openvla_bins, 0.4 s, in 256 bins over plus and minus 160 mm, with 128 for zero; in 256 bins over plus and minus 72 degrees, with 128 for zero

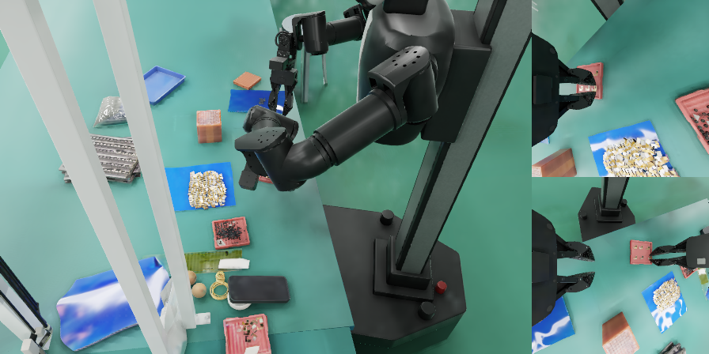R 46 -217 1573, -11 89 43, -95 -23 22, 24. L 6 -7 1461, 12 41 90, -95 -22 23, 12. Camera 1083, 0 -69 -73

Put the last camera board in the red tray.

128 128 128 128 128 128 69 128 131 131 128 128 128 0
